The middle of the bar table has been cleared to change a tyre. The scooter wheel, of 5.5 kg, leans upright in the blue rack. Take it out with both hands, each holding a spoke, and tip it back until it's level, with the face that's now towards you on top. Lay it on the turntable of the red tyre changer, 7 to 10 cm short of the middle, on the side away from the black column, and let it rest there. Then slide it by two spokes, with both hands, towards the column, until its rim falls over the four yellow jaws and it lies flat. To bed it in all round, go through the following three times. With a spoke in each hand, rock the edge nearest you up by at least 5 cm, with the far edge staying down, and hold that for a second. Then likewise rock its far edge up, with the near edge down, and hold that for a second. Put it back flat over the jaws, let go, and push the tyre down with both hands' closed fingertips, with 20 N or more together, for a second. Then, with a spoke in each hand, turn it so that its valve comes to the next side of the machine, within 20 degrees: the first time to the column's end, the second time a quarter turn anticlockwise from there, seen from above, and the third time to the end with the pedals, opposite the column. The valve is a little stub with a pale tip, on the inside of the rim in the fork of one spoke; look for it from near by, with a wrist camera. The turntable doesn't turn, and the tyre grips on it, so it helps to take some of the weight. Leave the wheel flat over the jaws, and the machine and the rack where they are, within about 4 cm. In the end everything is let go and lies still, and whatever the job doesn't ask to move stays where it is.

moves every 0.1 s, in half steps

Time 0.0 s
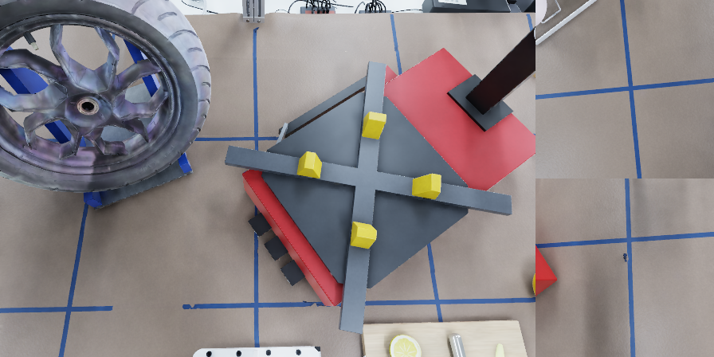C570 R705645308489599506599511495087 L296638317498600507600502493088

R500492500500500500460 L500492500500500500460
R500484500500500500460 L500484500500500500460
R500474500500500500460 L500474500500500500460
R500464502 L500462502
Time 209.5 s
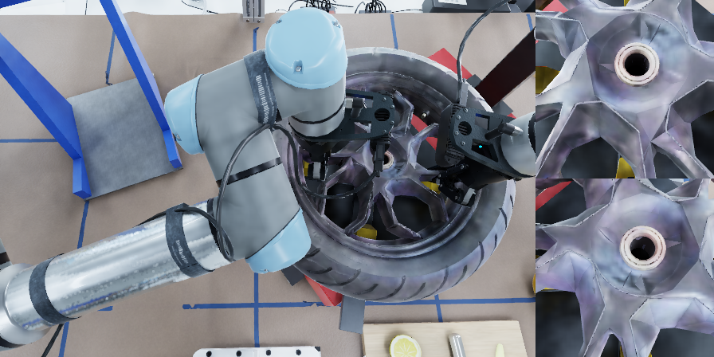C570 R578643300483597515526490596014 L529644308520598505486508401013

R498478494 L502472498
R498478494 L502472498
R498480494 L502472498
R498482496 L504476500
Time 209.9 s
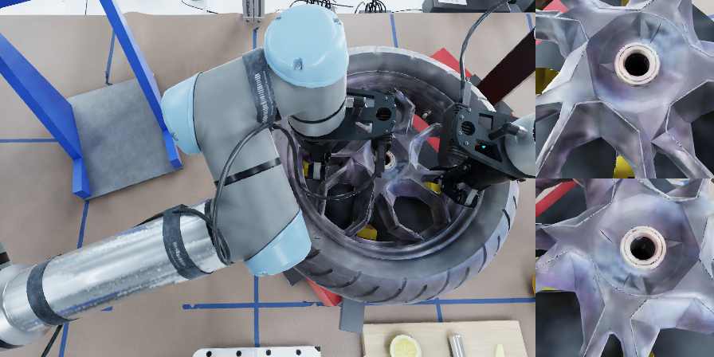C570 R578641299483597515526490596014 L529642307520598505486508401013

R500486498 L504478500
R500488500 L504480502
R500490500 L504482502
R500492502504500500490 L504484504506498498490
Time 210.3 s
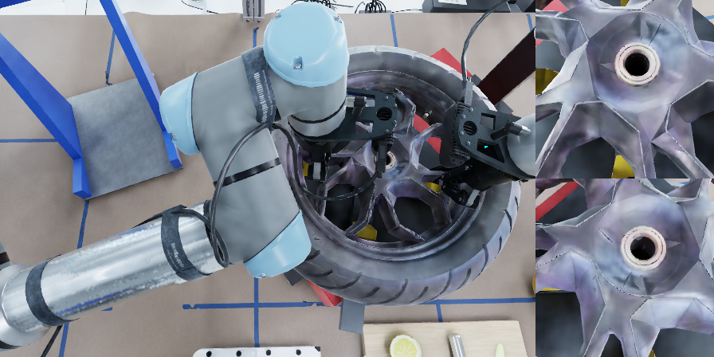C570 R577641299483597515526490596014 L529641307520598505486508401013

R500494502506500500490 L504486504508498498490
R500494504510500498490 L506486506510498496490
R500496502510500498490 L504490504512500496490
R500496502512498498490 L504490506512500496490
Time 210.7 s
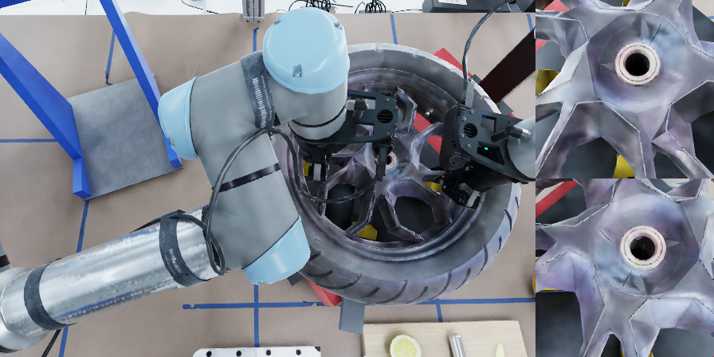C570 R578640299484597517526487596014 L529641307521598508487511401013

R500496502512498498490 L504490506514500496490
R498496502512498500490 L504490506514500496490
R498496502512500500490 L504490506514500496490
R498496502512500500490 L504488506512500496490
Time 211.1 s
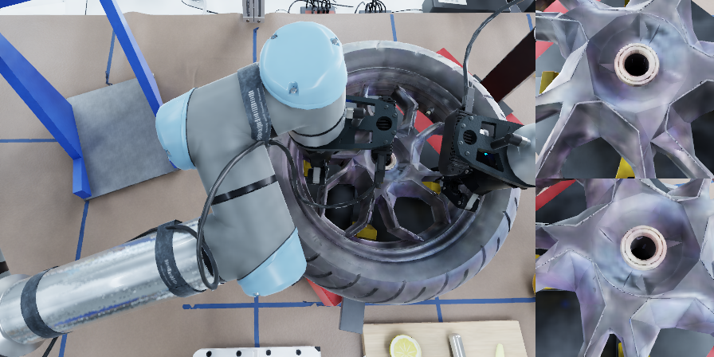C570 R578640299484596521525483595014 L529641307522597512487515402013

R498494502512500500490 L504488506512500496490
R498494502510500500490 L504488506510500496490
R498494502508500500490 L504488504510500498490
R498494502508500500490 L504490504508500498490
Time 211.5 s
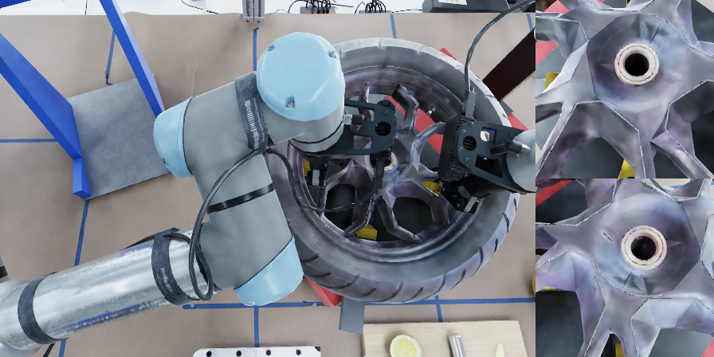C570 R578640299485596525525479594014 L529641307523596516486519403013

R498494502506500500490 L504490504506500498490
R498494502 L504490504506500498490
R498494502 L504490504
R498494502 L504488504
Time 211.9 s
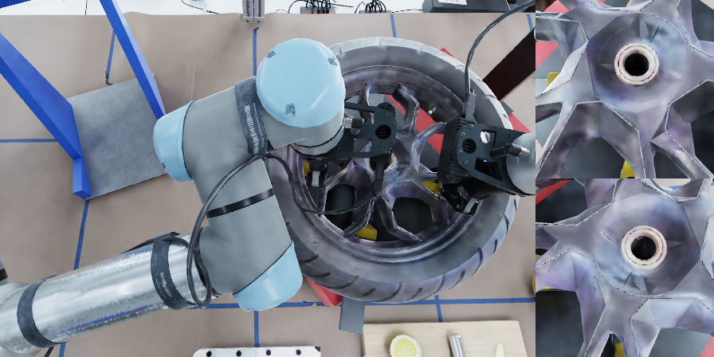C570 R578640299485595527525478594014 L529641307523596517486521403013

R498494502 L504490504
R498494502 L504490504
R498496502 L504490504
R498496502 L504490504
R498494502 L504490504
R498494502 L504490504
R498494502 L504490504
R498494502 L504488504
R498496502 L504490504
R498496502 L504490504
R498496502 L504490504
R498496502 L504490504
R498496502 L504490504
R498496502 L504490504
R498496502 L504490504
R498496502 L504490504
R498496502 L504490504
R498496502 L504490504
R498496502 L504490504500498498490
R498496502498500502490 L504490504498498498490
R498496502496500502490 L504490504496498498490
R498496500492500502490 L504490504492500498490
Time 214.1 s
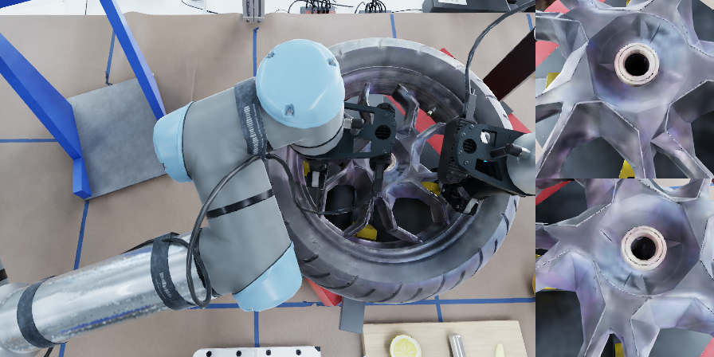C570 R578640299485595526525478594014 L529641307523596517487520403013

R498496502490500502490 L504488504490500500490
R500500500500500500490 L500500500500500500490
L500500500500500500490
hold
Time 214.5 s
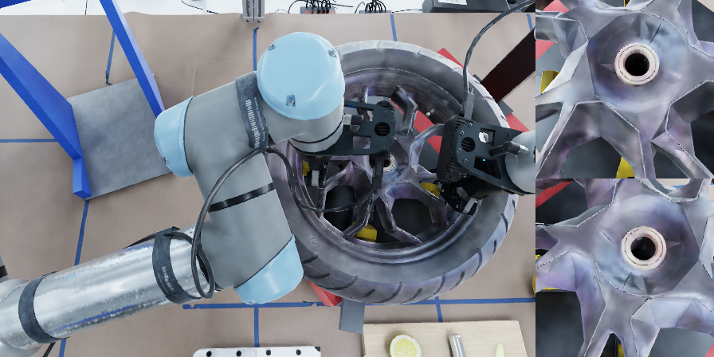C570 R577641299485596524525480595014 L529641307522597514486518402013

hold
R500496502 L502496502
R502494502 L502494502
R502494502 L502494502
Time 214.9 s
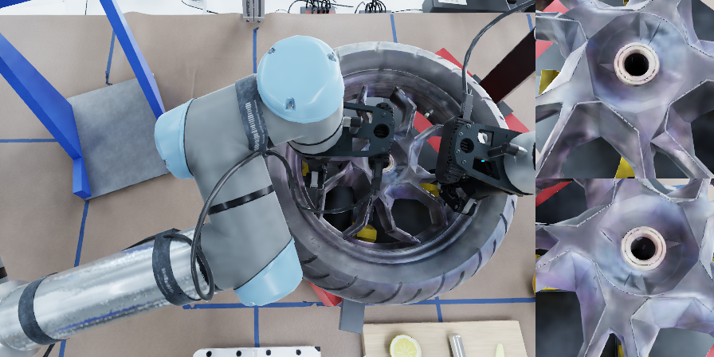C570 R577641299485596525525480595014 L529642307522596515486518403013

R502494502 L502492502
R502494502 L502494502
R500496502 L502494502
R500496502 L502494502
R500496502 L502494502
R500496502 L502494502
R500496502 L502494502
R500496502 L502494502
R500496502 L502492502
R500496502 L502492502
R500496502 L502492502
R500496502 L502492502
R500496502 L502492502
R500498502 L502492502
R500498502498500500490 L502494502498500500490
R500498502496500502490 L502494502496500500490
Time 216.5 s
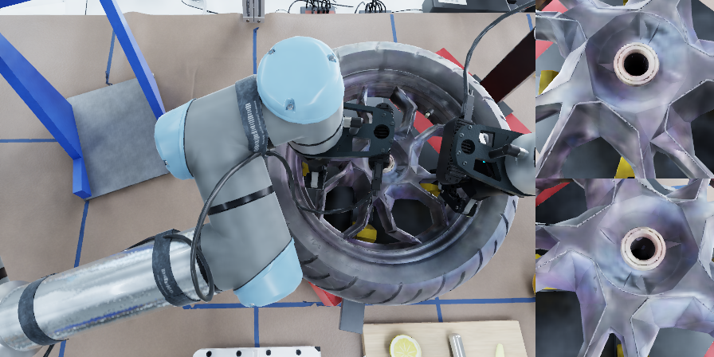C570 R577641299485596525525479595014 L529642307522597514486518403013

R500498502492500502490 L502494502492500500490
R502496504490500502490 L502492504490500500490
R500500500500500500490 L500500500500500500490
L500500500500500500490
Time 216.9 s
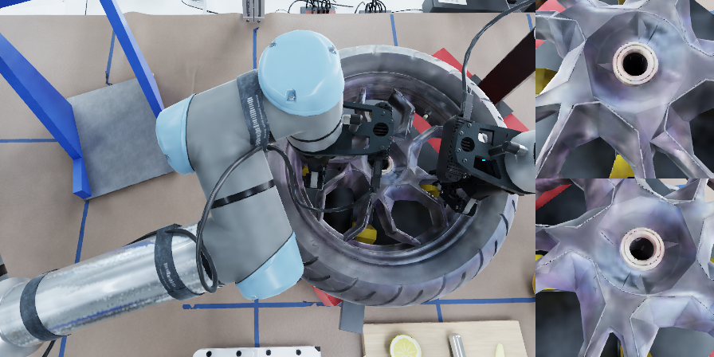C570 R577641298484596523525481595014 L528643306521597511486514402013

hold
hold
hold
L502496502
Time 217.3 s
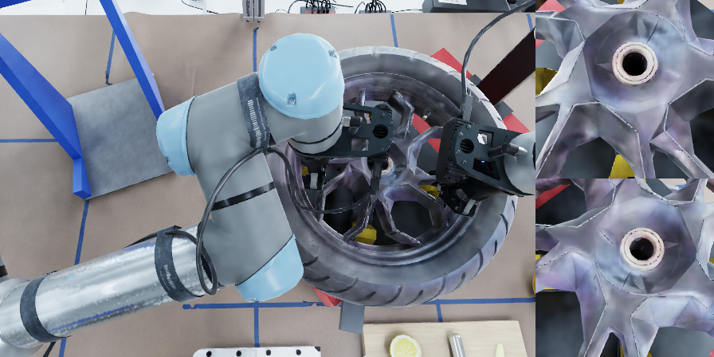C570 R577641298485596524525481595014 L528643306521597512486515402013

L502494502
L502494502
L502494502
L502494502
L502494502
L502494502
L502494502
L502494502
L502494502
L502494502
L502494502
L502494502
L502494502
L502494502
L502494502
R500498502498500500490 L502494502498500500490
R500498502494500502490 L502494502496500500490
R500498502492500502490 L502494502492500500490
R500498502490500502490 L502492504490500500490
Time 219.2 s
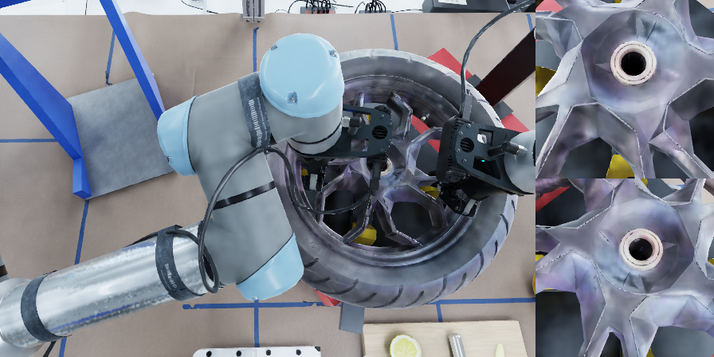C570 R577641298484596522525483595014 L528644305520597509485513402013

R502498502488500502490 L502488506488500500490
R500500500500500500490 L500500500500500500490
L500500500500500500490
hold
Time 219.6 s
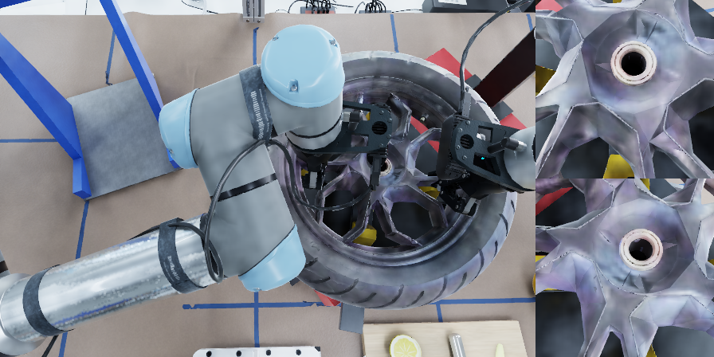C570 R577642298484597520525485596014 L528644305520598507485510402013

hold
hold
L500496502
L502494502
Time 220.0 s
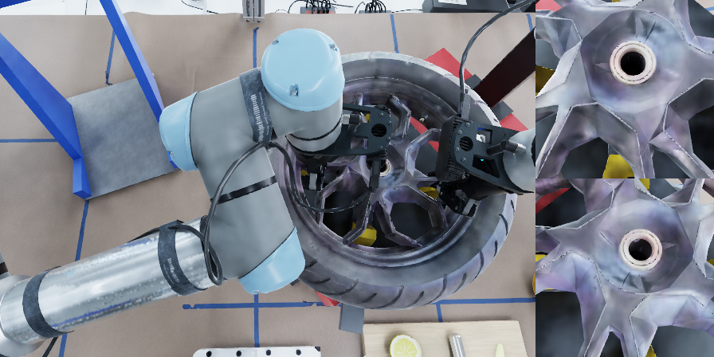C570 R577642298484597521525484595015 L528645305520598507485510402013

L502494502
L502494502
L502494502
L502494502
L502494502
L502494502
L502494502
L502494502
L502494502
L502494502
L502494502
L502494502
R500498502 L502494502
R500498502498500500490 L502494502
L502494502498500500490
R500498502494500502490 L502494502496500500490
R500498502492500502490 L500494502492500500490
R500496502492500502490 L502492504490500500490
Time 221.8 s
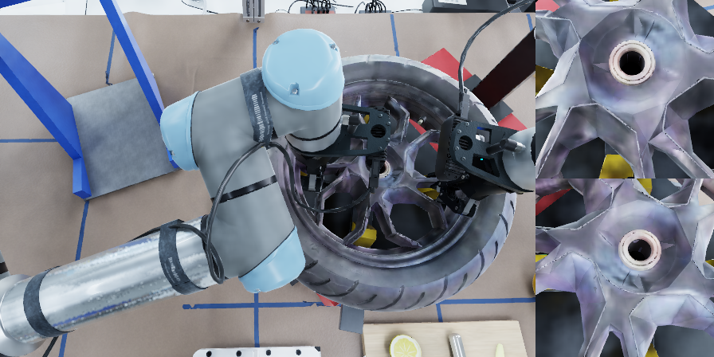C570 R577642297484597519525485596015 L528646304519598505485508401013

R500500500500500500490 L500500500500500500490
L500500500500500500490
hold
hold
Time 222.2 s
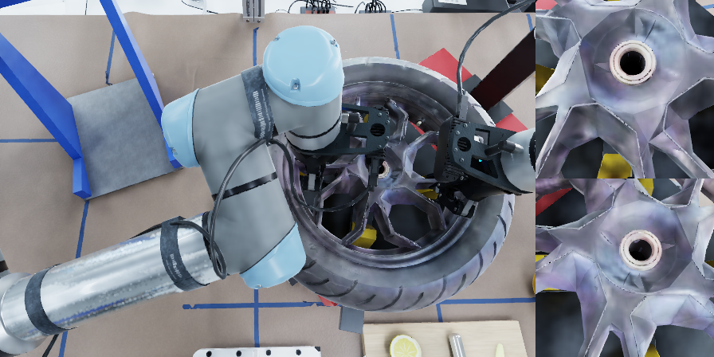C570 R577643297484597519525485596015 L527646304518598504485507401013

L502496500
R502496502 L502494502
R502494504 L502494502
R502494504 L502492502
R502494502 L502492502
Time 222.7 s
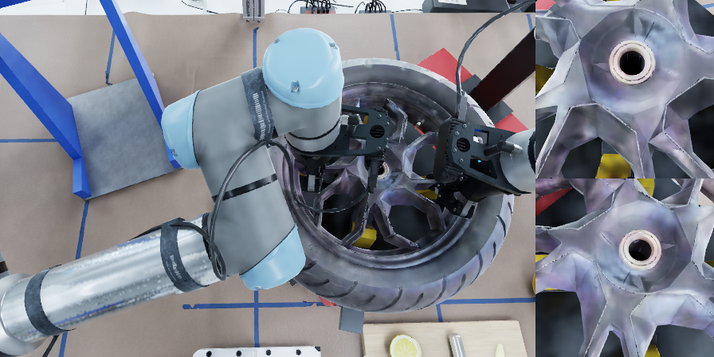C570 R577643297484597519525486596015 L527647304518598504485507401013

R502494504 L502492502
R502496504 L502492504
R502496504 L502494504
R502496504 L502494504
R502496504 L502494504
R502496504 L502494504
R502496502 L502494504
R502496502 L502494504
R500496502 L502494504
R500496502 L502494504
R500496504502500500514 L502494504502500498514
R500496504502500500509 L502494504502500500510
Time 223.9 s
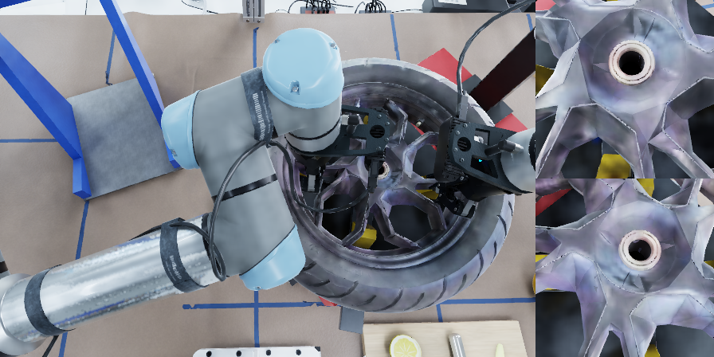C570 R577643297484597519525486596015 L527646304519598504485507401013

R500496504502500500509 L502494504502500500510
R500496502500500500509 L502494502502500500510
R500498500500500500506 L502494502500500498510
L502494502
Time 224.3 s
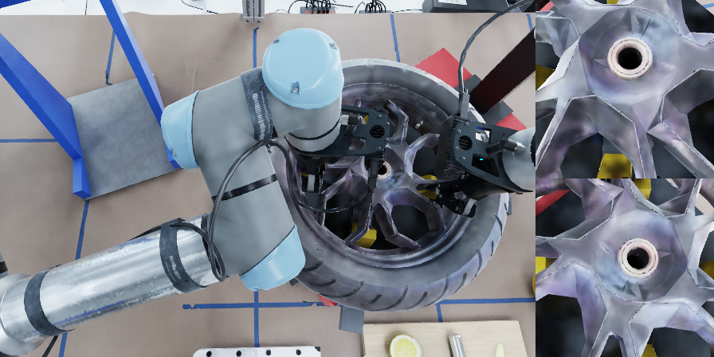C570 R577642297484597520525485596024 L527646304519598504484507402023

L502494502
L502496502
L502496502
hold
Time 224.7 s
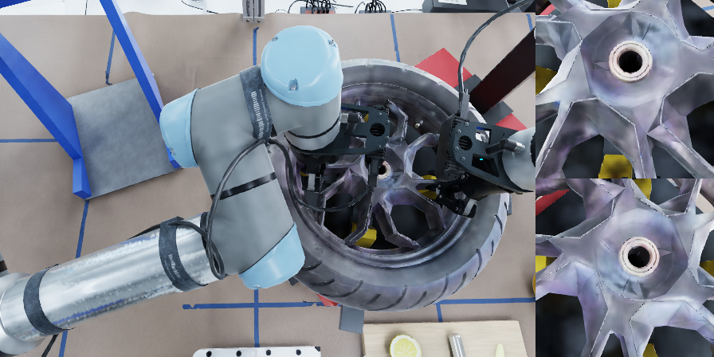C570 R577642297484597519525485596024 L528646304519598504484507401024

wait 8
R502502500494498502500 L498502500498496500500
R504502500488496504500 L500502500496492500500
R506502500482492507500 L500502498494488500500
R506502502478492509500 L500500498492486498500
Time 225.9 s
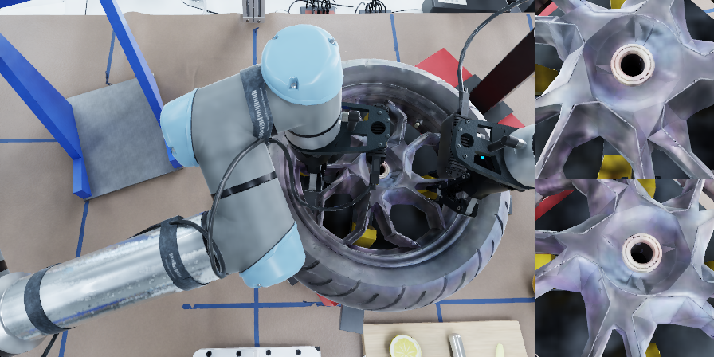C570 R577642297483597516524488596024 L528646304519598504486506401024

R504504502482492507506 L500500500494488498505
R502508502486496504506 L502502500496492498505
R500510502492498502506 L502504502498496500505
R500512502496498502506 L502504502500498500505
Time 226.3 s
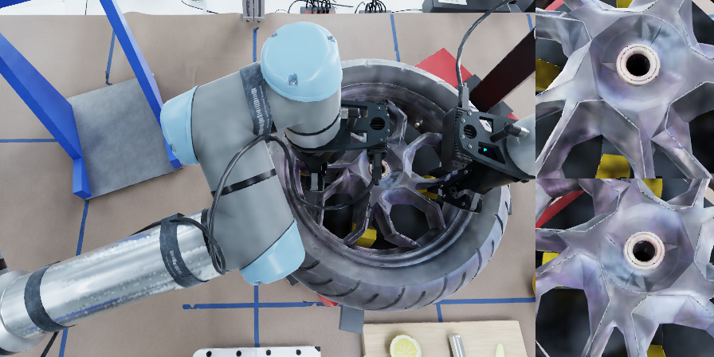C570 R577643297480598509521496598029 L528646304520598502491504400028

R500512502 L502504502
R500510502
R500510502 L502502500
R502510502 L502502500
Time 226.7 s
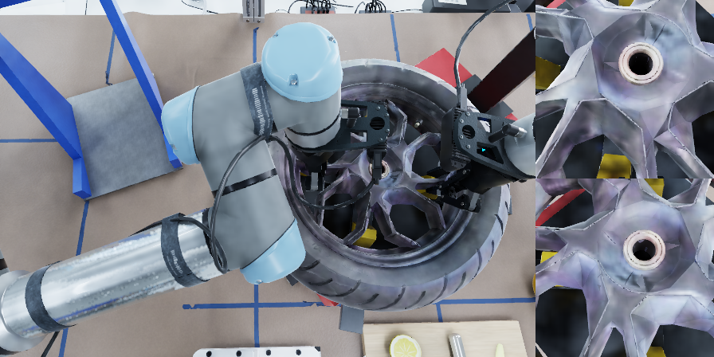C570 R577644297479597508521496598030 L528646304519598502491504400029

R500512500 L504504498
R500512502 L504504498
R500510502 L502504498
R500508502
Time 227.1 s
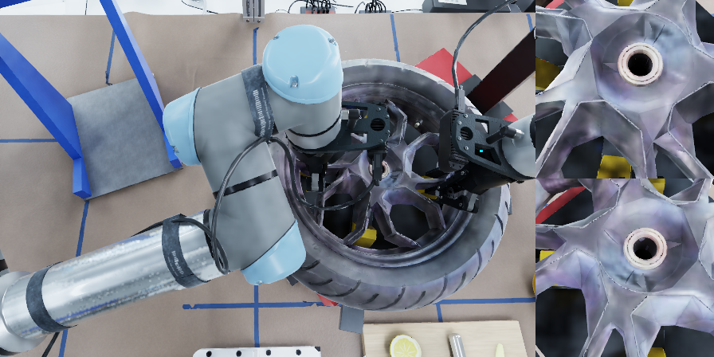C570 R577645297479597508520496598030 L528647304520598502491504400029

R500508502
R500508500 L500502500
R500508500 L500504500
R500508500
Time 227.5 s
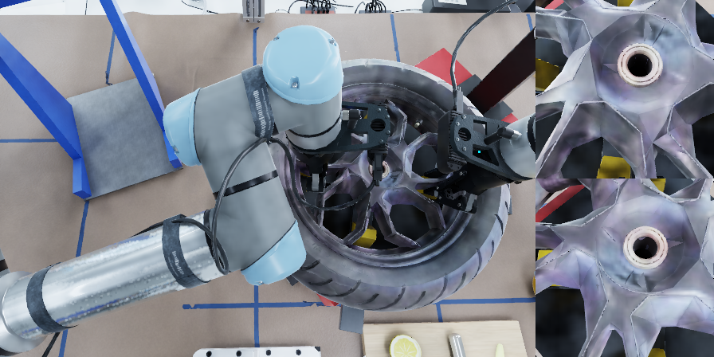C570 R577646297479597508520496598030 L528647304520598503491504400029

R502510500 L500504500
R502508500
R502506500
R500504500
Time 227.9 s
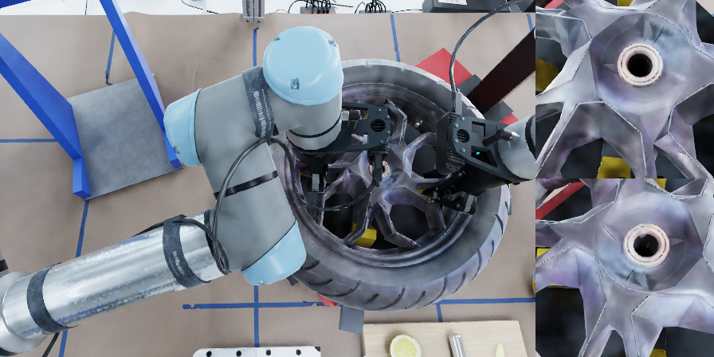C570 R577647297479597508520496598030 L528647304520598503491504400029

hold
hold
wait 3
R500500502500500498495 L500504500500500500495
R498500502500502498495 L500506500500500498495
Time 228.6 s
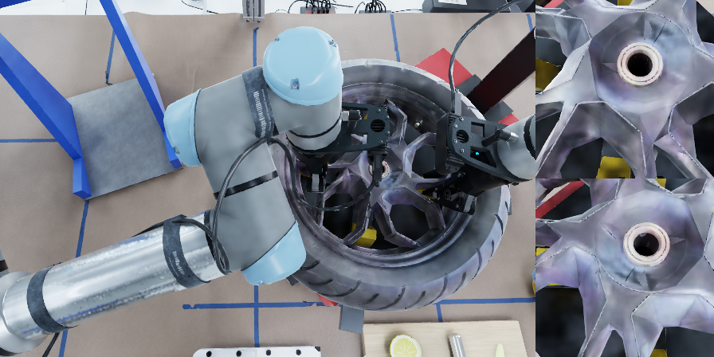C570 R577648297479598508521496598030 L528647304520598502491504400029

R498502502500502498495 L500506500500500498495
L500508500
L500506500
R498504500 L502506500
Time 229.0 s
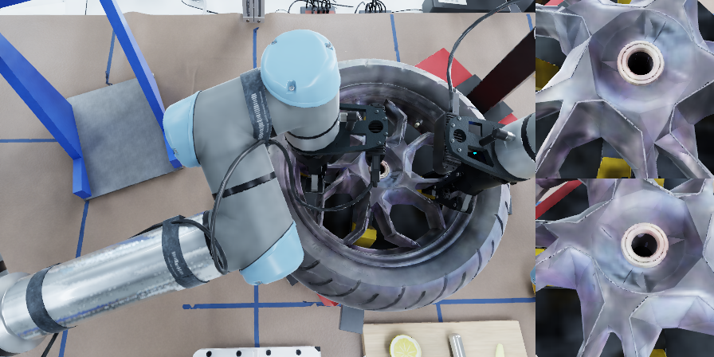C570 R577648297480598508521496598025 L528648304520598503491504400024

R500504500500500498500 L502506500
R500502500500500498493 L502502500500500498493
R500500500500500498493 L500500500500500498493
R500498500500500500489 L500498500500500498490
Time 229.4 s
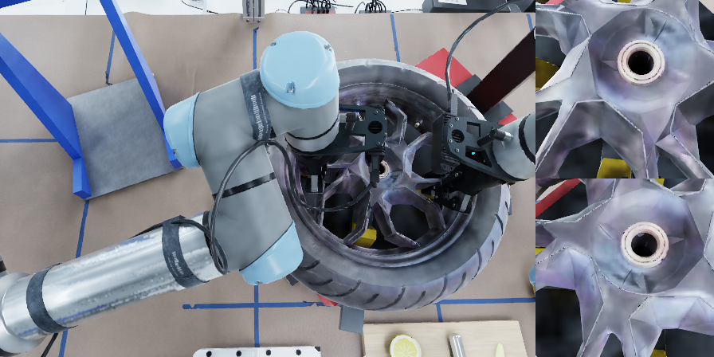C570 R577648298481598508522496598022 L528649304521598503491504400022

R500498500500498500489 L500498500500500500490
R500498500500498500494 L500496500500500500494
hold
hold
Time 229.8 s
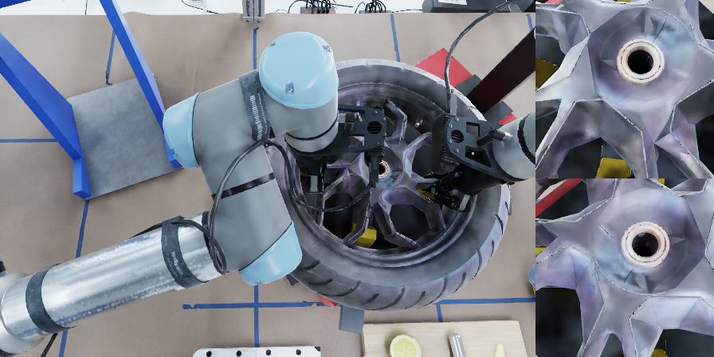C570 R577648297481598508521496598014 L528649304521598502491504400014

hold
R500498500500500500486 L502498500500500500486
R500498500500502500486 L502498500500500500486
R500498500500502500486 L502498500500502500486
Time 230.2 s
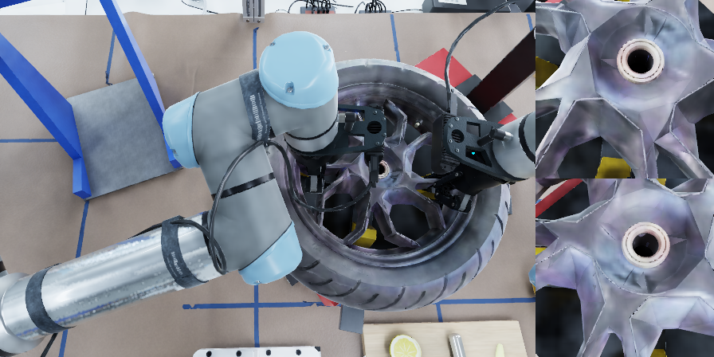C570 R577648297481598508521496598014 L528649304521598503492504400014

hold
hold
hold
L502496500
